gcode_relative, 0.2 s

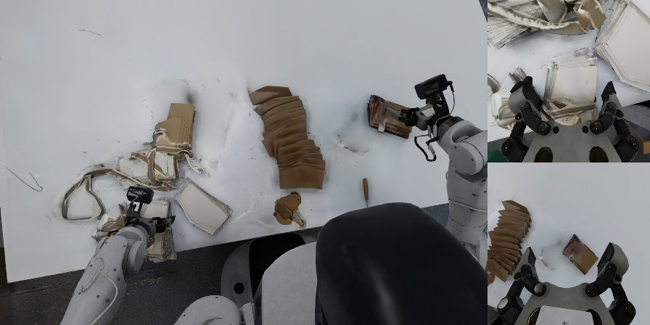R 461 -354 217, 79 20 -57, 26 -97 1, 121. L 279 423 38, 40 -13 -91, -30 -95 0, 116. Camera 199 152 1072, 19 -3 -98, -17 -99 0

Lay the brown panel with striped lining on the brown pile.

T2 G91 G1 X-0.2 Y-0.7 Z23.4 A0.9 B3.0 C-0.1 S117.3
